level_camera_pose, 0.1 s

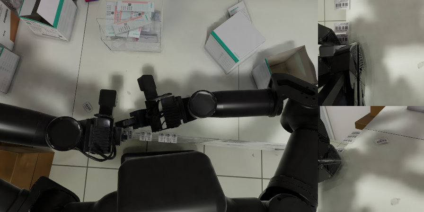R -146 833 77, -72 68 -13, 65 73 21, 3. L -150 838 37, 0 100 0, 100 0 -7, 19. Camera 849, 0 98 18, 100 0 0
R463708269428568487565573521003 L462709259500600500600500493019

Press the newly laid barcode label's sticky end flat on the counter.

R464709269428568487565573521003 L462709259500600500600500493015
